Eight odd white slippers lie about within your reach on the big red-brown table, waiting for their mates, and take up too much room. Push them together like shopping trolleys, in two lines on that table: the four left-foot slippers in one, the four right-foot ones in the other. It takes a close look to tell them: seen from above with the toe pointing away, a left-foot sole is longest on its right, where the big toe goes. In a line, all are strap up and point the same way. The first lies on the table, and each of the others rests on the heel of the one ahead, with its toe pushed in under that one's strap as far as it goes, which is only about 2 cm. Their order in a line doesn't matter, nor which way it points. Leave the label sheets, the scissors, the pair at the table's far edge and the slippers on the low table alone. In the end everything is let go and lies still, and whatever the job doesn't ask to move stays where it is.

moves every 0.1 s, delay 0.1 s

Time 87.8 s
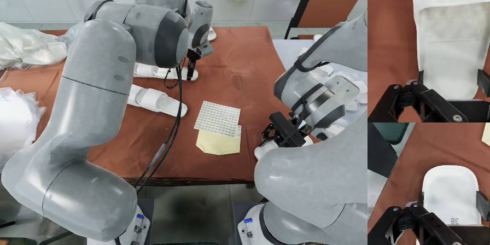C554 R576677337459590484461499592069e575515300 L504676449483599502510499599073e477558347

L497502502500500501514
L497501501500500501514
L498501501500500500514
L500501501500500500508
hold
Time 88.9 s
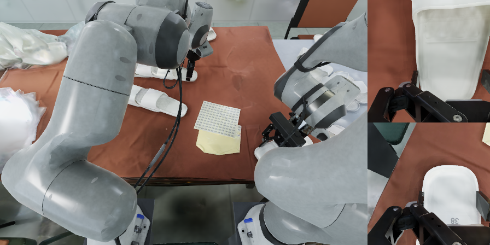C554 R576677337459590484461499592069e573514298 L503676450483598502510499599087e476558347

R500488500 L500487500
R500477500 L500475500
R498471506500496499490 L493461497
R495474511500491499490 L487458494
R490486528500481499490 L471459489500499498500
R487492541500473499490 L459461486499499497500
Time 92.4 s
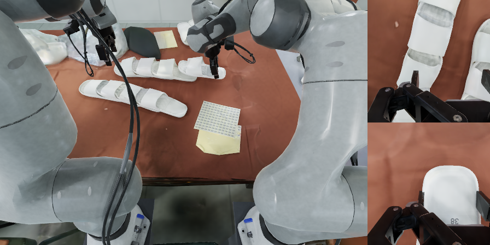C554 R538671446528596497490500401069e559554347 L425633425500600501502499600087e444520316

R492514502
R490512502
R486507502
R486504502
R484501503
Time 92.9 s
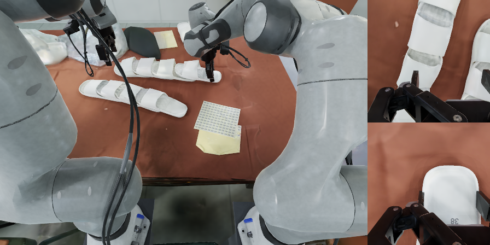C554 R532676446526596497489500401069e557558349 L425633425500600501502499600087e444520316

R481500503
R482500503
R486500502
R493501501
R495501500
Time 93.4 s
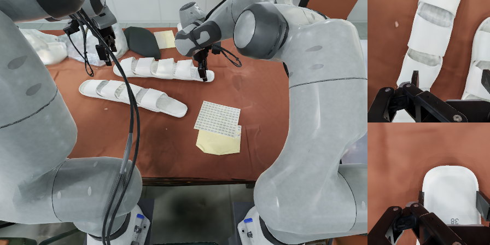C554 R525676448527596497489500401069e553562350 L425633425500600501502499600087e444520316

R496501500
R495501500500500501490
R496501500
R497501500
R497501500500500501518
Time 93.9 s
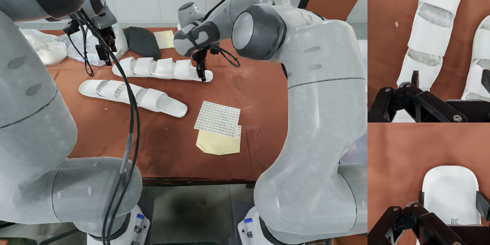C554 R524676448526596497489500401069e552562350 L425633425500600501502499600087e444520316

R497501500500500501518
R498489500500500500518
R499477500500500500513
R501464492500500502500
R501463484500500504500
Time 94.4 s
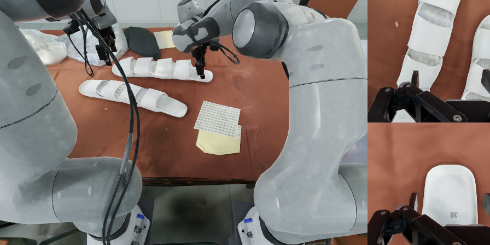C554 R522668448525597497489500401087e554555346 L425633425500600501502499600087e444520316

R505457468500500508500
R504451457501500512500
R505450450502500513500
R506456450502500513500
R502472464501500510500
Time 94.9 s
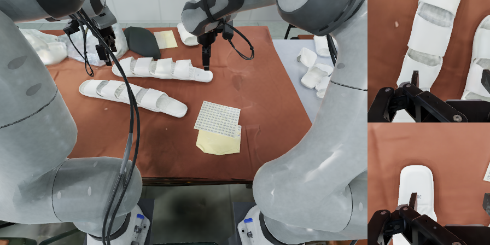C554 R524646431508600499489500401087e563534332 L425633425500600501502499600087e444520316

R502479477500500506500
R499492490
R499499495
R501502498
hold
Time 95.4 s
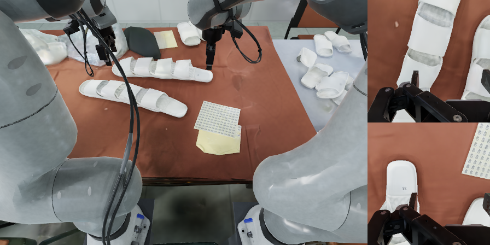C554 R525638423500600499489499401087e565524321 L425633425500600501502499600087e444520316

hold
hold
hold
hold
hold
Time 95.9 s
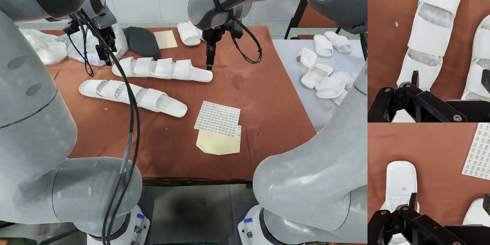C554 R525638423500600499489499401087e565524321 L425633425500600501502499600087e444520316

hold
hold
hold
hold
hold
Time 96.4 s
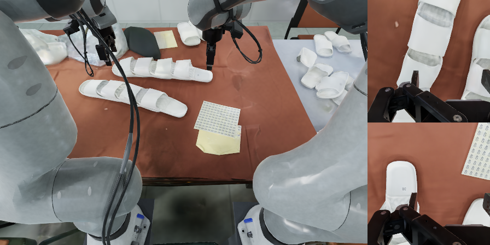C554 R525638423501600499489499401087e565524321 L425633425500600501502499600087e444520316

hold
hold
hold
hold
hold
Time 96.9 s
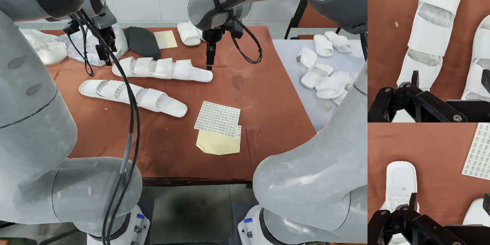C554 R525638423501600499489499401087e565524321 L425633425500600501502499600087e444520316

done
